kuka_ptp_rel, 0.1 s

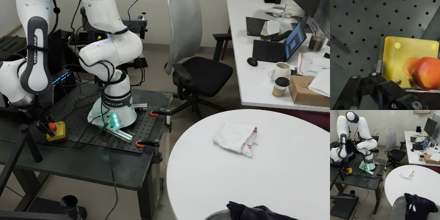R joints -40 -14 -114 -157 -21 141 18, 163 -247 165, -16 30 -94, 87 49 1, 73. Camera 874 427 984, -74 -19 -64, -23 97 -1

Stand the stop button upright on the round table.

PTP_REL {A1 -2.47, A2 1.33, A3 3.01, A4 -0.20, A5 2.19, A6 -0.45, A7 -1.48}
GRIP(32.9)
